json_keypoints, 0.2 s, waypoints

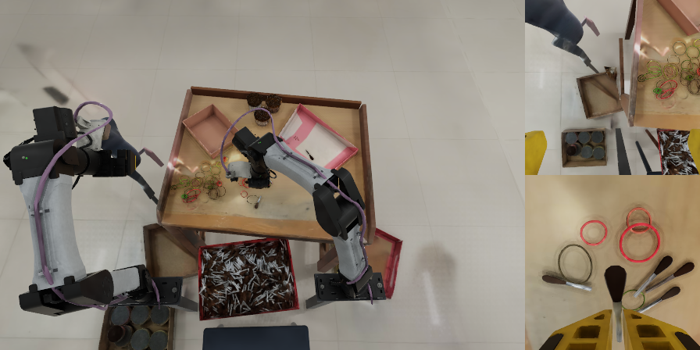R 327 -29 76, 8 8 -99, 100 -5 8, 6. L 272 346 306, 47 -3 -88, -1 -100 2, 94. Camera -107 -20 970, 46 -3 -89, -2 -100 2
{"right": {"points": [316.5, -38.8, 195.1, 313.4, -28.5, 74.9, 339.7, -29.8, 77.0]}, "left": {"points": [215.4, 349.1, 412.0, 271.2, 288.6, 307.6, 272.8, 403.0, 304.9]}}

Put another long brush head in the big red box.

{"right": {"points": [317.9, -38.4, 194.6, 317.9, -28.5, 74.6, 337.8, -29.4, 76.2]}, "left": {"points": [215.3, 349.1, 412.0, 271.2, 288.6, 307.7, 272.8, 403.0, 305.0]}}
